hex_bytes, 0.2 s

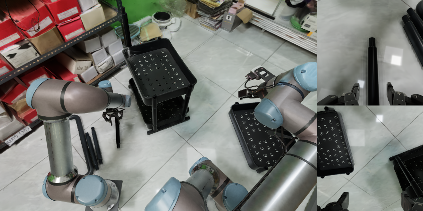R 400 610 450, 1 89 45, -100 0 4, 88. L -307 1113 589, 8 91 -40, -98 1 -17, 48. Camera 1209, 0 83 55, 100 0 0

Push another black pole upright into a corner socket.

8008008008008008000007FF7FE8697F67F980470B
